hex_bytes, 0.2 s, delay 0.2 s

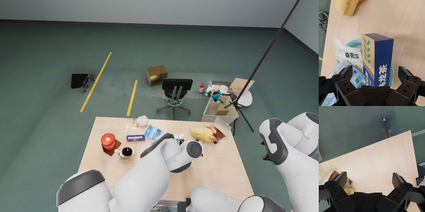R 600 754 291, 0 100 0, -36 0 -93, 85. L 165 874 331, 2 94 33, 22 32 -92, 85. Camera 1064, 2 78 63, 100 -2 0

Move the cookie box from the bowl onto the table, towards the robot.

80F7F480D7F38048030038017FE824800800800004
